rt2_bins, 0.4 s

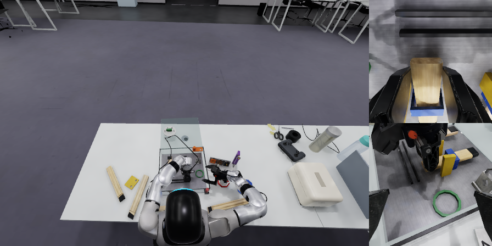R 285 -137 105, 32 82 -47, 93 -36 0, 79. L 320 -27 31, 9 1 -100, -4 100 1, 28. Camera -108 13 1027, 65 -3 -76, -3 -100 2

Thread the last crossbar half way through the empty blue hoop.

0 128 128 128 128 128 128 15 128 129 127 129 129 128 129
